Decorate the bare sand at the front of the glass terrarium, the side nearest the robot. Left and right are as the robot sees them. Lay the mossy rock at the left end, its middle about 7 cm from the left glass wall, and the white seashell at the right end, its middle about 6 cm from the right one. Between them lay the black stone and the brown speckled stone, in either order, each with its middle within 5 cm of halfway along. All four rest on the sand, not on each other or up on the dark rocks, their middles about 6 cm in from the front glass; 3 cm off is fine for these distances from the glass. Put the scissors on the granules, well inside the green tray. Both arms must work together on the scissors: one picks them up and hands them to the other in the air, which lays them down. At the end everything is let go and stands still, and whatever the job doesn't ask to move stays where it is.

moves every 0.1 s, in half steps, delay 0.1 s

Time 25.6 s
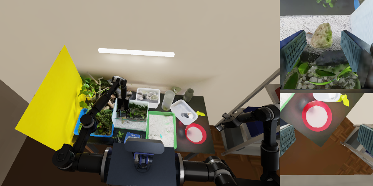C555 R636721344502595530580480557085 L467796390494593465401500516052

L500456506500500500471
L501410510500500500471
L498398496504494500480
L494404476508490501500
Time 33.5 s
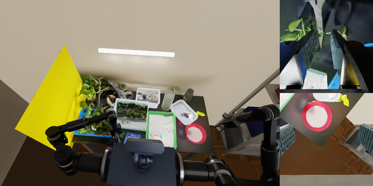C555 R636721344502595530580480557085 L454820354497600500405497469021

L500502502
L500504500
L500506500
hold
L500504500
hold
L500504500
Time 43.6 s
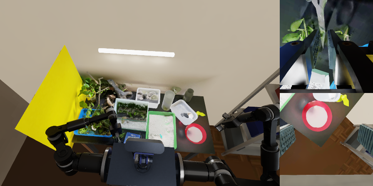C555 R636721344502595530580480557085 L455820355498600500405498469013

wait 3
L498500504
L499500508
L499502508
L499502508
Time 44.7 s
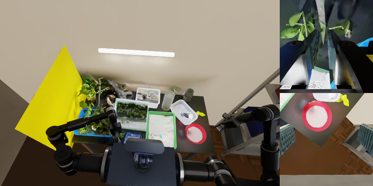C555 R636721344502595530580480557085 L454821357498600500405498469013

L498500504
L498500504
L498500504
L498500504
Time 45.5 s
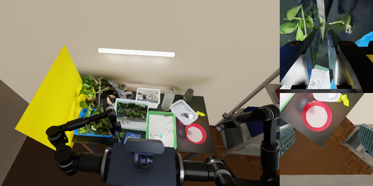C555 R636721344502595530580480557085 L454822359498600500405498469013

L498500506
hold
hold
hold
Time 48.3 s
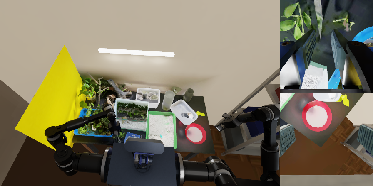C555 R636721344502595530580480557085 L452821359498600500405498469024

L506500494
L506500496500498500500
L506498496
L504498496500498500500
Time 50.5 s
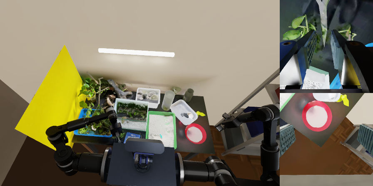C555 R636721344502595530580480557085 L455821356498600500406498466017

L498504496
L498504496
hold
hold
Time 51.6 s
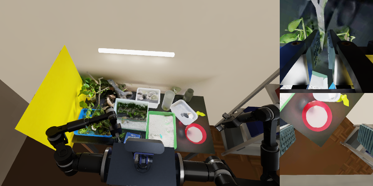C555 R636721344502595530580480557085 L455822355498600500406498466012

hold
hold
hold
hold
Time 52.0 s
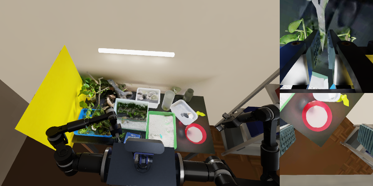C555 R636721344502595530580480557085 L455822355498600500406498466012

hold
L500496500
L502494500
L502496500
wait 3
L500500500500500500505
L500500502500500500505
L500502500
L500504500
L500506500
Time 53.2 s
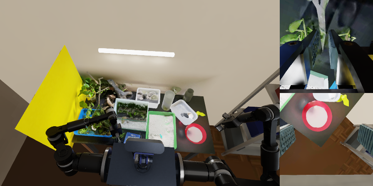C555 R636721344502595530580480557085 L455822355498600500406498466015

L500504500
L500504500
L500504500
L500500500
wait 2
L500498500
L500496500
hold
L500500502500500500512
L500502502500500500512
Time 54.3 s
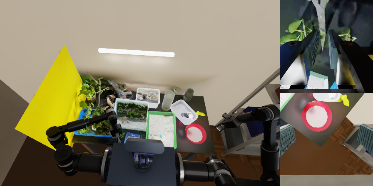C555 R636721344502595530580480557085 L455823354498600500406498466018

L500502500500500500509
hold
L500494500
L500486500
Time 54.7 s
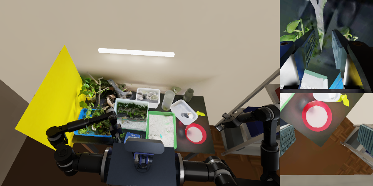C555 R636721344502595530580480557085 L455822355498600500406498466025

L500490500
hold
hold
hold
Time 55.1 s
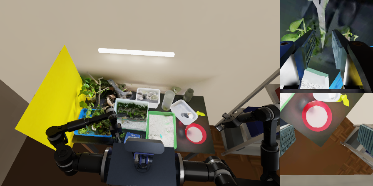C555 R636721344502595530580480557085 L455821355498600500406498466025

L498500502500500500492
L498500504500500500492
L498500506500500500494
L498500506
L498500504
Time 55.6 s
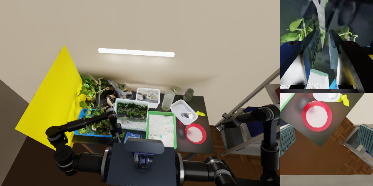C555 R636721344502595530580480557085 L455821355498600500406498467015

L498500504
L498500506
L500500506
L500500504
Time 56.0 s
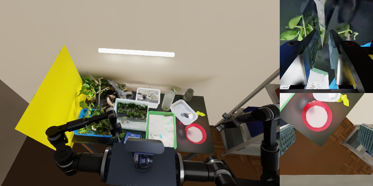C555 R636721344502595530580480557085 L455821356498600500406498467016

L498502504
L498502504
L498500506
L498500506
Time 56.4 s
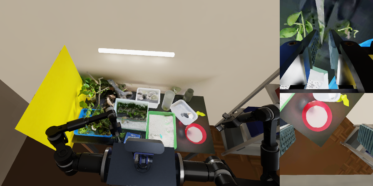C555 R636721344502595530580480557085 L454821357498600500406498466016

L498502504
L498502504
L498500504
L498500504
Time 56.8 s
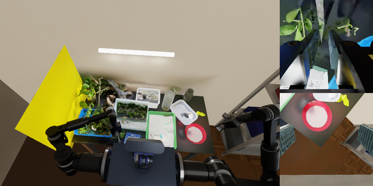C555 R636721344502595530580480557085 L454821358498600500406498466016

L498502504
L500500504
L500502502
L500504500
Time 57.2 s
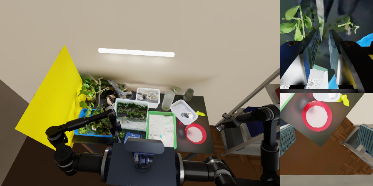C555 R636721344502595530580480557085 L453821359498600500406498466016

L500504500
L500504500
L500506500
L500506500
L500504500
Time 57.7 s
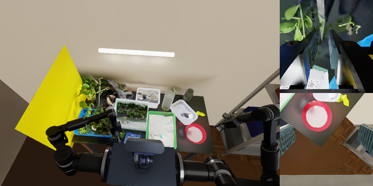C555 R636721344502595530580480557085 L453822359498600500406498466016

L500504500
hold
L500504502
hold
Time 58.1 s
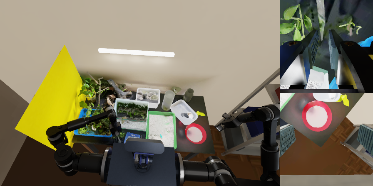C555 R636721344502595530580480557085 L453823359498600500406498466016

L500504500
hold
L500504500
hold
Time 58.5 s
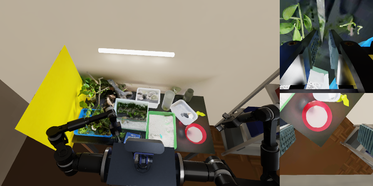C555 R636721344502595530580480557085 L454824359498600500406498466016

L500500500
hold
L500498500
L500496500
L500496500
hold
L500500498
L502500496
L504500494
L504500494
L502500496
L502500496
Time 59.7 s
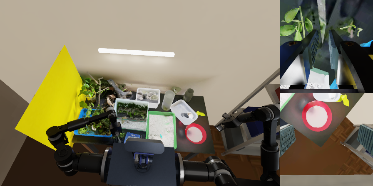C555 R636721344502595530580480557085 L454823358498600500406498466016

hold
L502500498
L502500496
L502500496
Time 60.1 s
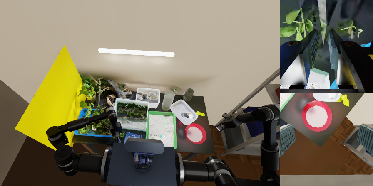C555 R636721344502595530580480557085 L454823358498600500406498466016

L502500496
L502500496
L502500496
L502502496
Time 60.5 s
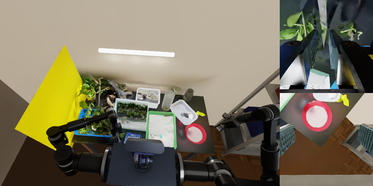C555 R636721344502595530580480557085 L455823357498600500406498466016

L502502496
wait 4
L502500498
L502500496
L502500494
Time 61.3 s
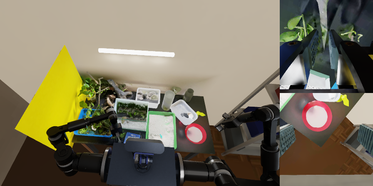C555 R636721344502595530580480557085 L455823356498600500406498466016

L500500494
L500500496
L502500498
hold
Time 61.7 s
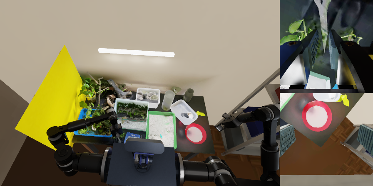C555 R636721344502595530580480557085 L456823355498600500406498466016

L500502498
L500504500
L500504500
L500500500
hold
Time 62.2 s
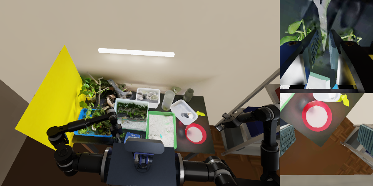C555 R636721344502595530580480557085 L456824355498600500406498467016

hold
L500498500
L500496500
hold
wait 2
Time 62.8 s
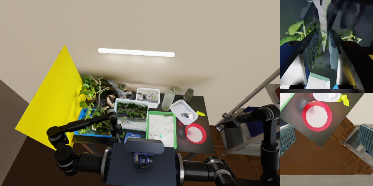C555 R636721344502595530580480557085 L456824354498600500406498467016

L500500500500500500495
L500500500500500500495
L500500500500500500492
L500500500500500500495
L500500500500500500495
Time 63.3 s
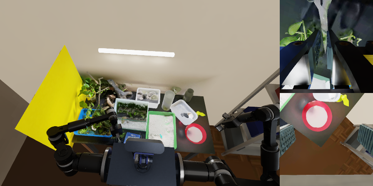C555 R636721344502595530580480557085 L456824354498600500406498467009

L500500500500500500495
L500500500500500500495
L500500500500500500504
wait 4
L498468500500506500500
L496438502500510500500
L496414504500514500500
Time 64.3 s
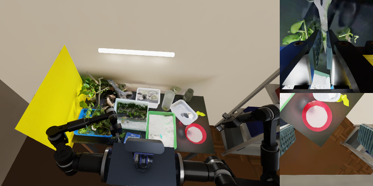C555 R636721344502595530580480557085 L456819355498600500405498469008

L496402504500516500500
L517404507500508498500
L539410509
L565426509496492498500
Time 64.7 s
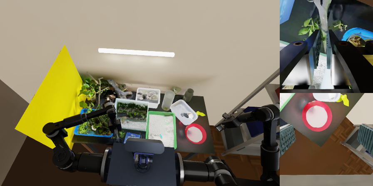C555 R636721344502595530580480557085 L459797356499600499403499477008

L581438512494486496500
L587440510496486496500
L585440510496484496500
L587442506494482496500
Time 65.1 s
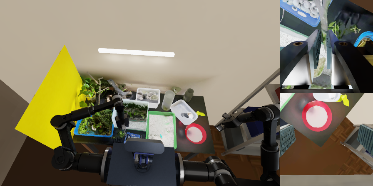C555 R636721344502595530580480557085 L474786358501600496406500466008

L586442504494480496500
L586440500494478494500
L586440498492476495500
L586440496492476495500
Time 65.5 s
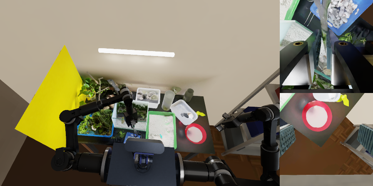C555 R636721344502595530580480557085 L494772359507599490414501449008

L586440494492476495500
L586442494492476495500
L586442496492476495500
L586440494492476495500
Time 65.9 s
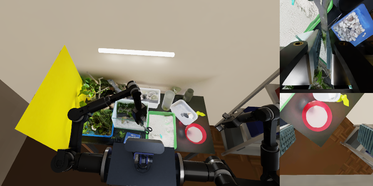C555 R636721344502595530580480557085 L510761358512598486424500435008

L586440494492476495500
L550466496496486496500
L514492497
hold
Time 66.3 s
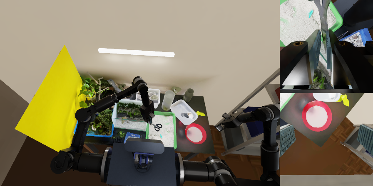C555 R636721344502595530580480557085 L523751357517597484433500425008

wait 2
R490498507
R462494525504496500500
R421490548506490500500
R382492559506486500500
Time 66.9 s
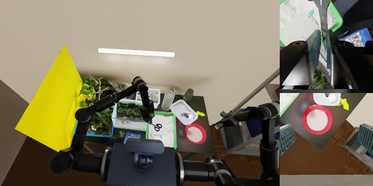C555 R630720348501595532579479558085 L523751357517597484433500425008

R344500557506484502500
R311512544504480506500
R287528521499478510500
R281544494493480513500
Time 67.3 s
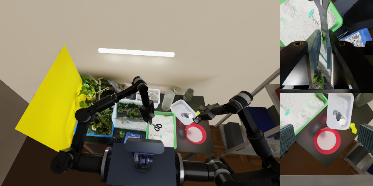C555 R595721359494593535573480565085 L523751357517597484433500425008

R287554465489480513500
R307558444485482513500
R341554433483486511500
R383544438487490509500
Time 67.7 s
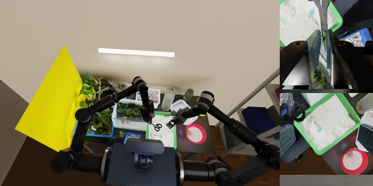C555 R553732351480595526566493575085 L523751357517597484433500425008

R433528459492494505500
R477512484
R496502496
hold
